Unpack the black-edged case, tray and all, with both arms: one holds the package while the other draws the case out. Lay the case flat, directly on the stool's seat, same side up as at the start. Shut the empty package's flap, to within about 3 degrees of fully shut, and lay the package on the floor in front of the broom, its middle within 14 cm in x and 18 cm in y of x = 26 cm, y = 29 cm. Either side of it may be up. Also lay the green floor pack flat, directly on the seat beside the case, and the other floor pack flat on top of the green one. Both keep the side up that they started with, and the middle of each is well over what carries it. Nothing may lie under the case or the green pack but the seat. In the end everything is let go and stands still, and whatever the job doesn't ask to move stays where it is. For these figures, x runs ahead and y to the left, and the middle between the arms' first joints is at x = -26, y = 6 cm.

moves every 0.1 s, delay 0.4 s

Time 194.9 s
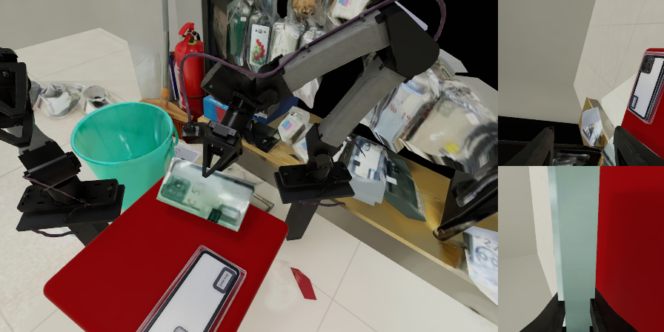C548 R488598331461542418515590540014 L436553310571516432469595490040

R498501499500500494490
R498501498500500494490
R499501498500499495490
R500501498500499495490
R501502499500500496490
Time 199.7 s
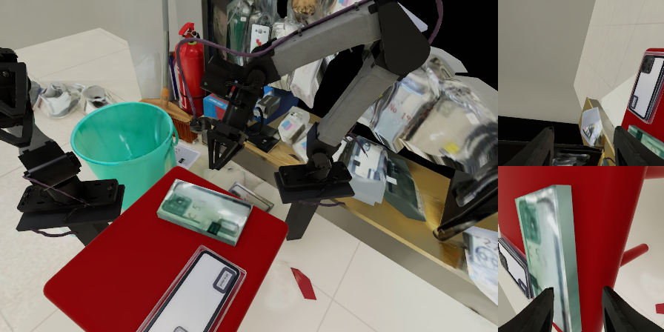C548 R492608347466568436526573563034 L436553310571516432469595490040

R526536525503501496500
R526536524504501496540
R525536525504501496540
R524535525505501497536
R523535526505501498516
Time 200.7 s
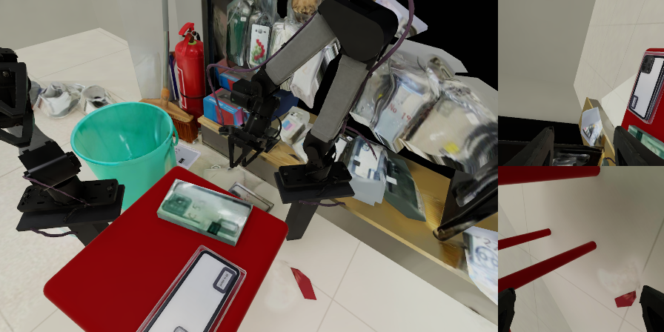C548 R506632371465577446539564566089 L436553310571516432469595490040

R522536523506501497500
R521537522506501497500
R519537522507501496500
R514538523507500496500
R509539526508500496500
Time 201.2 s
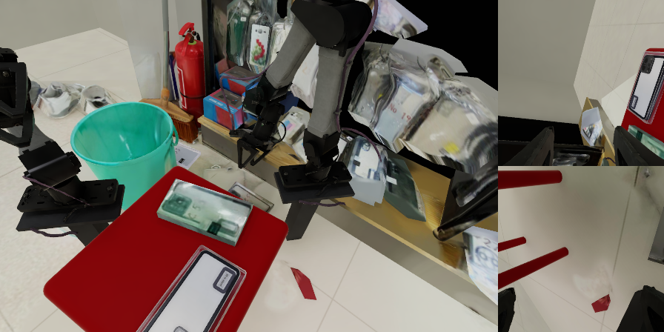C548 R512645383465581453544558568089 L436553310571516432469595490040

R506539528509501496500
R500540526510501494500
R496541523510501493500
R493542521510501492500
R488542517511502490500
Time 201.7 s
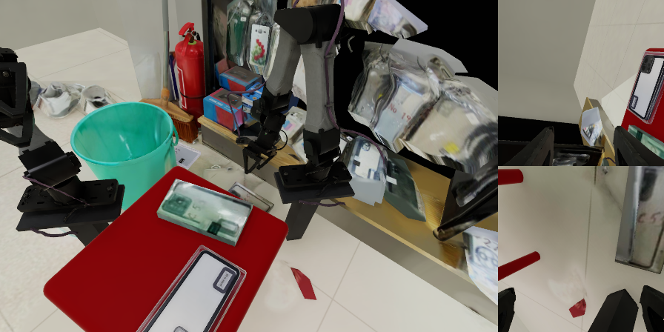C548 R518660392470586459548551571089 L436553310571516432469595490040

R486541514511503489500
R484540513511504488500
R484540512512506488500
R486537511511507489500
R490532508510507490500
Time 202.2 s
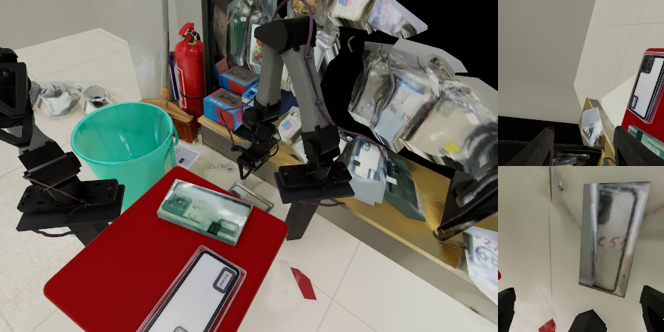C548 R515676400478593470549537579089 L436553310571516432469595490040

R494526506508507491500
R499519505507507492500
R503517502504506494500
R507516499502506495500
R509516497501505496500
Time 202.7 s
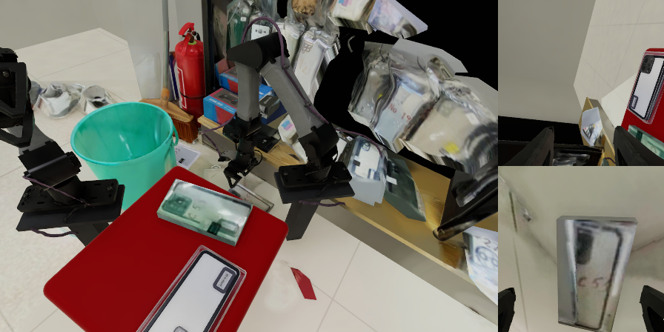C548 R507691404488598483552521583089 L436553310571516432469595490040

R508514496500504497500
R507513496500504498500
R506512497500504498500
R506512497500504498500
R506510496500504497500
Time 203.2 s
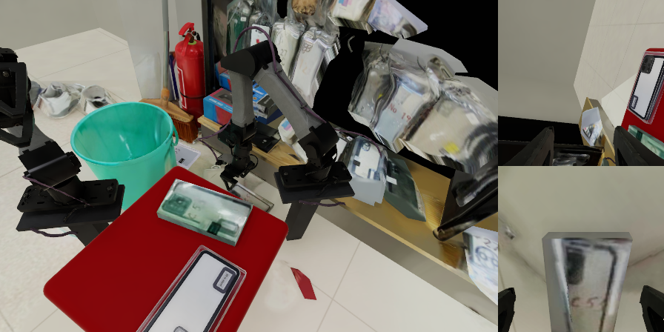C548 R505696406491599487554515583089 L436553310571516432469595490040

R507508496499503497500
R507505496499503497500
R508504495499503497500
R509504493499503497500
R509504493499503497500
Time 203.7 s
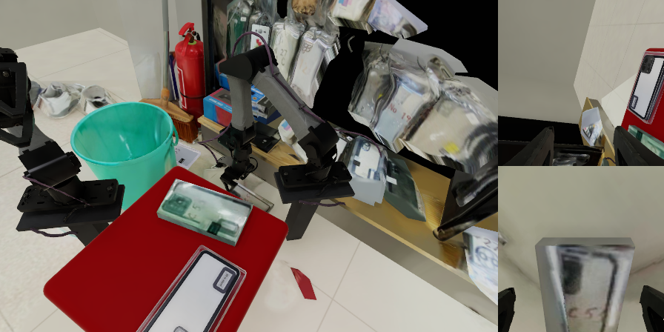C548 R505700406491599488555515582089 L436553310571516432469595490040

R509504493499503497500
R508502494499502498500
R505501496
R502500498
R502500498
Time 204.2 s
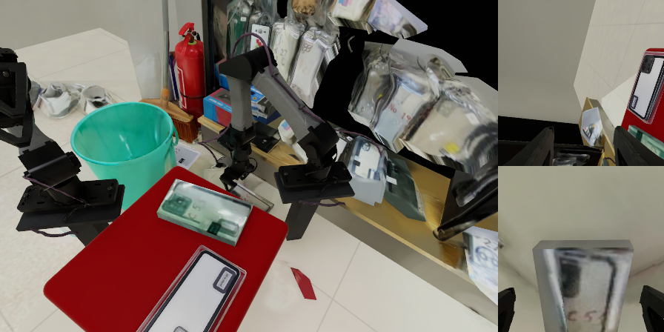C548 R505700406492599488556515582089 L436553310571516432469595490040

hold
hold
hold
hold
hold
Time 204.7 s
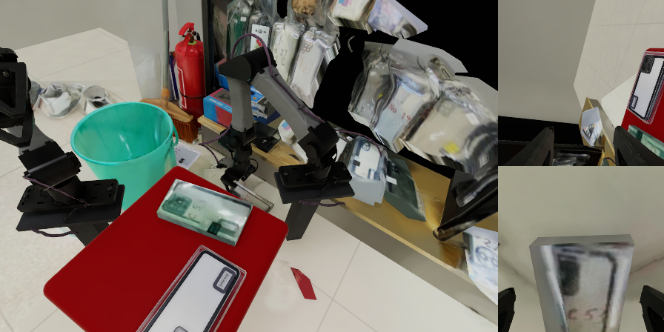C548 R506701406492599488557514581089 L436553310571516432469595490040

R504506500500501500500
R508512499
R508516499
R505516501
R499512504
R496509506
R491505507502501502500
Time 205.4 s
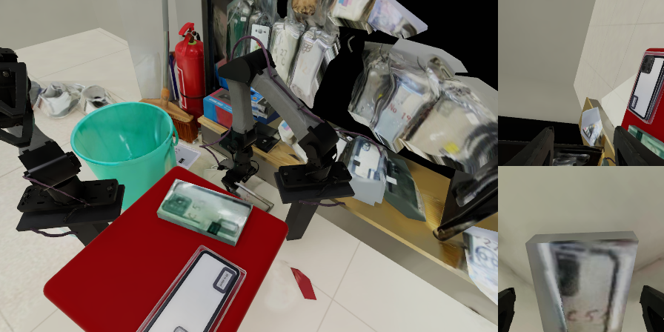C548 R507703404493599487557514581089 L436553310571516432469595490040

R489502506502501502500
R489501503
R489502501502500502500
R490503500501499502500
R491504499501498501500
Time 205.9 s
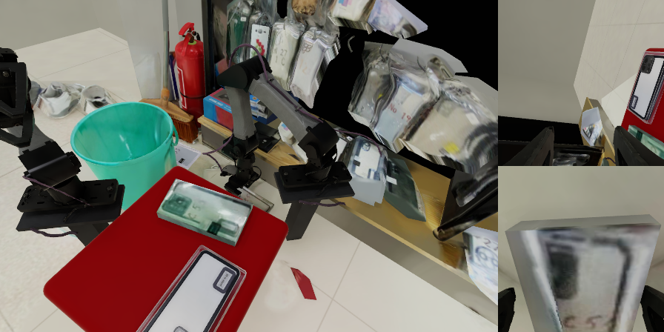C548 R510707402495599486558515580089 L436553310571516432469595490040

R492506500503499500500
R491507501506499498500
R492509503509500496500
R493509505512501494500
R494506507510502496500
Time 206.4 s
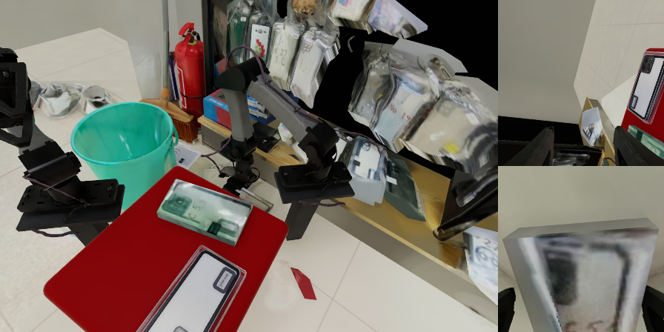C548 R509708400495599487557514581089 L436553310571516432469595490040

R495503509507502498500
R495501510504503500500
R495501509503502500500
R495501508503502501500
R496501508
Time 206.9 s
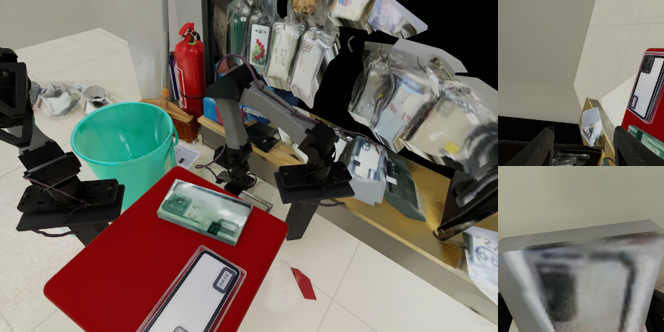C548 R508711398501600496555503584089 L436553310571516432469595490040

R497500506
R497500504
R498500502
hold
hold
